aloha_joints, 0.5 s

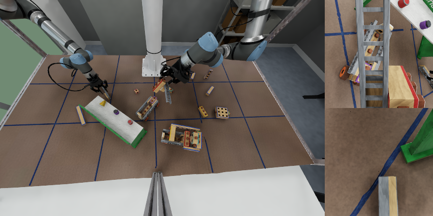R joints 27 -107 109 -39 99 38, 322 -456 35, 21 15 -97, 57 -82 0, 41. L joints -45 -125 -107 -115 -134 -71, 438 62 307, -3 -57 -82, -16 -81 56, 63. Camera 857 1 809, -41 7 -91, 6 100 5
[-0.782, -2.174, -1.869, -2.012, -2.343, -1.239, 0.71, 0.473, -1.864, 1.899, -0.678, 1.734, 0.659, 0.47]

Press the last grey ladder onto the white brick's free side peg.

[-0.782, -2.174, -1.869, -2.012, -2.343, -1.239, 0.26, 0.471, -1.843, 1.868, -0.664, 1.731, 0.663, 0.47]
